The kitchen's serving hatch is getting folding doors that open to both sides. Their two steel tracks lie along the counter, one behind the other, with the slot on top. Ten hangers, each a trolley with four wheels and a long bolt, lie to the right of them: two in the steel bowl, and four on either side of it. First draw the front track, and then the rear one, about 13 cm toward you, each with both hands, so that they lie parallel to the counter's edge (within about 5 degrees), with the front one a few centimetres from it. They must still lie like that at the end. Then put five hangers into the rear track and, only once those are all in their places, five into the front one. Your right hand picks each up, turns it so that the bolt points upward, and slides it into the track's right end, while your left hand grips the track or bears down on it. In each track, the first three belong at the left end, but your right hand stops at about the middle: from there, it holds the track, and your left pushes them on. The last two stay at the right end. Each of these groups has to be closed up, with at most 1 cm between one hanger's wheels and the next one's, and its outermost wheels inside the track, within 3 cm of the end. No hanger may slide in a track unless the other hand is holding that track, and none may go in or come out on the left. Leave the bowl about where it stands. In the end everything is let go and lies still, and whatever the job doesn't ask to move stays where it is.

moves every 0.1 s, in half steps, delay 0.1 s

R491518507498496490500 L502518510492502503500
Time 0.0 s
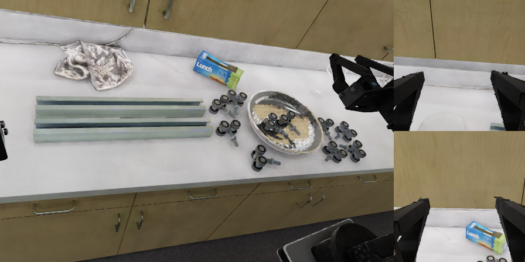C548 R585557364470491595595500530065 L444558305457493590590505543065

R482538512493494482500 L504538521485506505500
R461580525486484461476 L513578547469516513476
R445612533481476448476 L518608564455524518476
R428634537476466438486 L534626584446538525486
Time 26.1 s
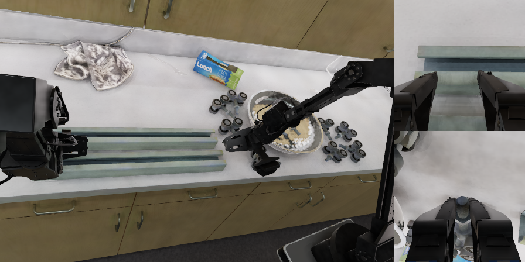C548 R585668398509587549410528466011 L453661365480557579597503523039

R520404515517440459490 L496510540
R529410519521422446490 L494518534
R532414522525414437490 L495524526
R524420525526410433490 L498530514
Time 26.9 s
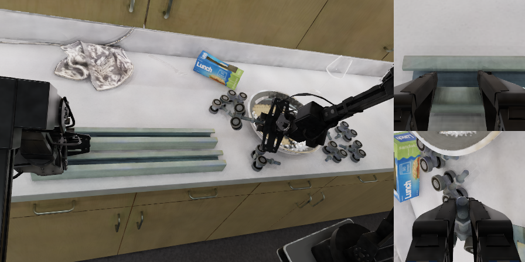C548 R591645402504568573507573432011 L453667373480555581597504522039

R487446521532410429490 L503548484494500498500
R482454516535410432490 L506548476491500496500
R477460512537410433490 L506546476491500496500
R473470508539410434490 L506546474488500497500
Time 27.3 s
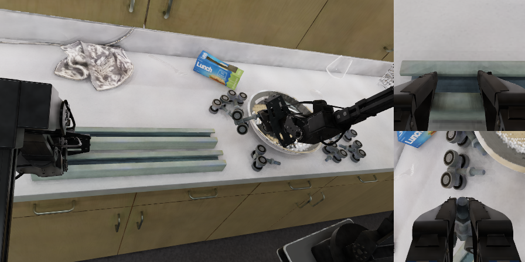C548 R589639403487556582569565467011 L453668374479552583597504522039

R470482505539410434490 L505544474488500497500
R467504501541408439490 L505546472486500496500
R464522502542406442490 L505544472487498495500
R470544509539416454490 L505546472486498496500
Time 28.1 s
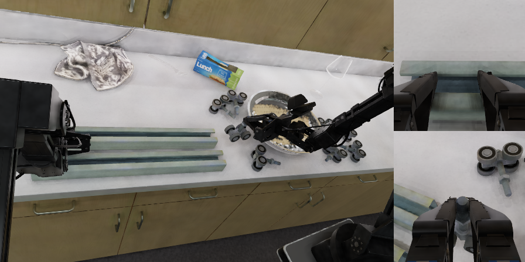C548 R580650403442546567577504564010 L453668374479552583597504522039

R485540509506496500490 L507544473489500495500
R490524509 L505546472486500496500
R490510509 L506546470486498496500
R492500509 L505544474487498495500
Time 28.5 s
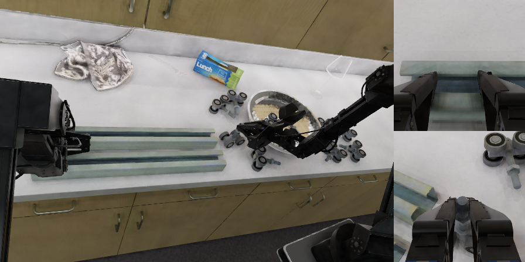C548 R579658402440546566575502567011 L453668374479551583598504522039

R492494509 L505546472487498495500
R492494508 L504546471486500496500
R492492508 L505546472486500496500
R494492508 L505544474488500497500
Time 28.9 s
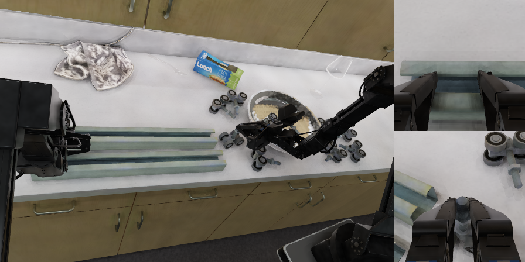C548 R579658403440545566575502566011 L453668374479551583598504522039

R495494507 L507544473486500496500
R496496505 L505546472486500496500
R498498504 L505544472487498495500
L505546472486498496500
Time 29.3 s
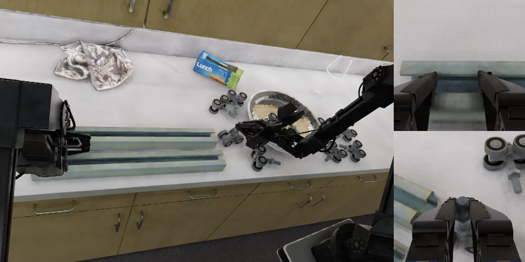C548 R578657404440544566575502567011 L453668374479551583598504522039

L505546472486500496500
L506544474489500495500
R492498499 L505546472486500496500
R482500497 L506546470486500496500
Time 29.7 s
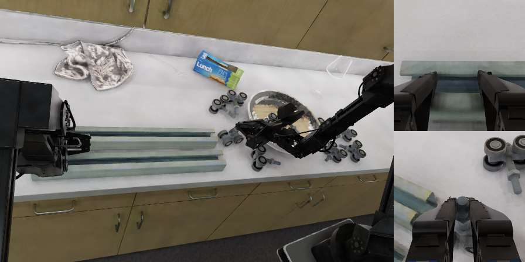C548 R578657404440544567575502566011 L453668375479551583598504522039

R468500493 L505546472486498496500
R465500492 L505546472486500496500
R468502489 L507544473486500496500
R475504487 L505544472486500496500
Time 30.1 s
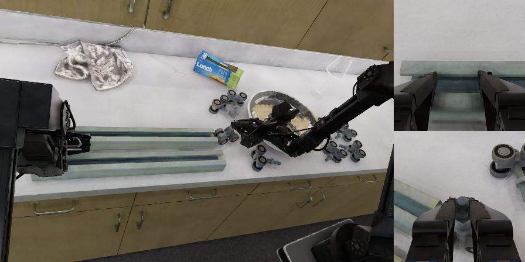C548 R573657404440543567574501567011 L453668375479551583597504522039

R484504497 L507546473486500496500
R481506503 L505546472486500496500
R481504509498500499490 L508546471486500496500
R483504515 L505544472486500496500
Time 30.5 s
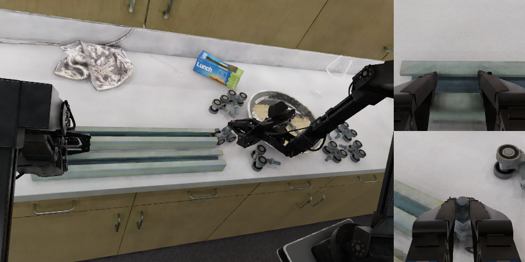C548 R571658404440544567575501566011 L453668375479551583597504522039

R479502509500510500490 L505546472486500496500
R480500502499516502490 L505544472486500496500
R473502491499524502490 L508546471486500496500
R470504483497528501490 L506546470486500496500
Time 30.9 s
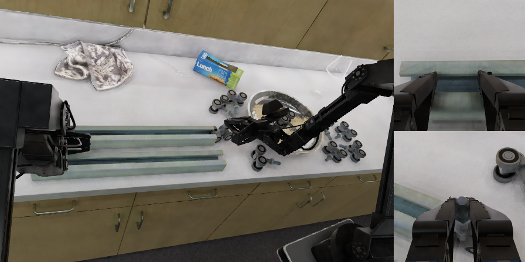C548 R568658406445544571579501561011 L453668375479551583597503522039

R468502484498528499490 L506544470486500496500
R469500485498524499490 L506546470486500496500
R477500488500518500490 L508544471486500496500
R480498491500514500490 L506544470486500496500
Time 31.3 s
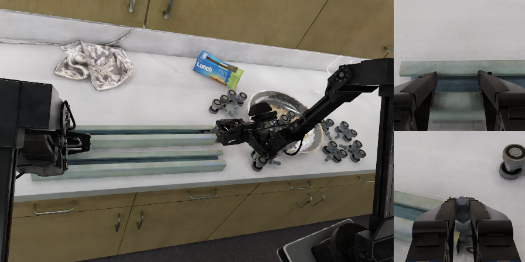C548 R562659404456544578587501549011 L453668375479551583597503522039

R485500489497500501490 L506546470486500496500
R489500489497486501490 L506544470486500496500
R489500485498486499490 L505544472486500496500
R492500483498494499490 L508544471486500496500
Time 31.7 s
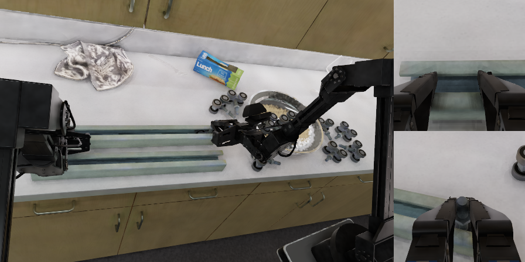C548 R558659402454544577586501550010 L453668375479551583597503522039

R481500477498504499490 L504546469486500496500
R470500472500510500490 L505542472488500497500
R473498476500506500490 L504544469486500496500
R484500482 L506544470486500496500
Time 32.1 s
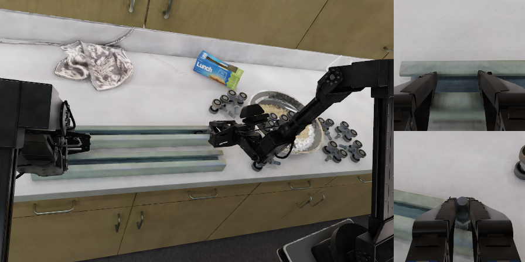C548 R555658400457543579588501548010 L453668375479551583597503522039

R502504490 L506544470486500496500
R509504493 L507542473488500497500
R507502494 L505542472488500497500
R507502494 L506544470486500496500
R507502494 L504544471486500496500
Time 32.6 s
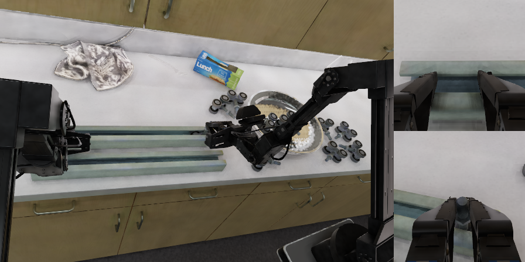C548 R553658399457543579588501548011 L453668375479551583597503522039

R504502495 L505544472486500496500
L509546469486500496500
L506544470486500496500
L506544470486500496500
R494498500 L506544470486500496500
R486498498499500502490 L505544472486500496500
R465496496498500504490 L506544470486500496500
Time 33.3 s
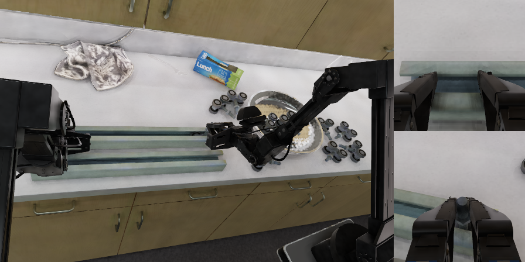C548 R554659399457544579588501547011 L453668375479551583598504522039

R445498492 L505542472488500497500
R421498486 L509546469486500496500
R405498484 L506544470486498496500
R401500482 L506544470486500496500
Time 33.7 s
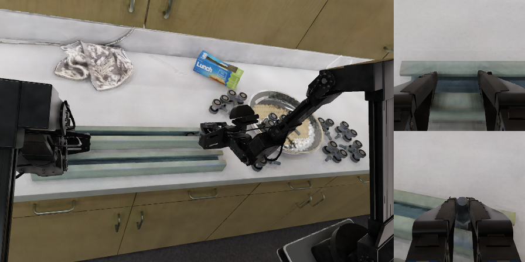C548 R547659397458545579589502546011 L453668375479551583598504522039

R404498486 L504546469487498495500
R406500486 L504544469486500496500
R406502486 L506544470486500496500
R406502486 L506544470486498496500
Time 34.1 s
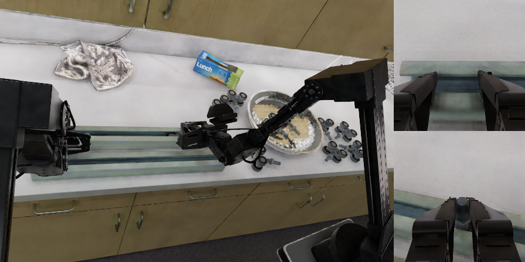C548 R532658393457545578588503547011 L453668375479551583597504522039

R406500486 L505544472486500496500
R408500487 L504544469486500496500
R408502487 L504544469487498495500
R413500489 L506544470486500496500
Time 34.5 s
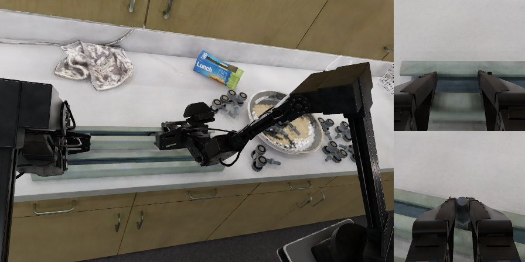C548 R517659390457545578588502547011 L453668375479551583597504522039

R420500490 L504544469486500496500
R436498492 L506544470486500496500
R448500495502500501490 L506544470487500495500
R462498497 L506544470486500496500
